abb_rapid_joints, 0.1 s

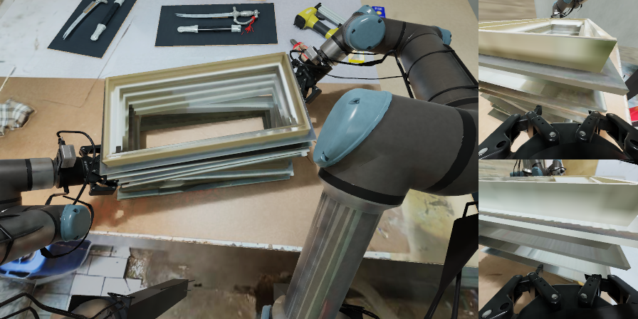R joints 76 -38 57 -73 -57 37, 700 -198 75, -34 65 -68, 88 47 0, 88. L joints 93 -75 144 -184 -131 -125, 426 283 86, 34 -64 -68, -88 -47 0, 88. Camera 199 -75 735, 38 3 -93, 4 -100 -2
T_ROB_R: MoveAbsJ [75.7,-38.1,57.5,-73.1,-57.2,36.7], vmax, fine, tool0;
T_ROB_R: g_MoveTo 87.6;
T_ROB_L: MoveAbsJ [92.9,-75.3,144.2,-183.6,-131.1,-124.7], vmax, fine, tool0;
T_ROB_L: g_MoveTo 87.6;

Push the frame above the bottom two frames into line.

T_ROB_R: MoveAbsJ [76.3,-40.0,60.7,-74.8,-56.9,37.4], vmax, fine, tool0;
T_ROB_L: MoveAbsJ [91.6,-74.6,143.4,-184.4,-130.6,-126.3], vmax, fine, tool0;
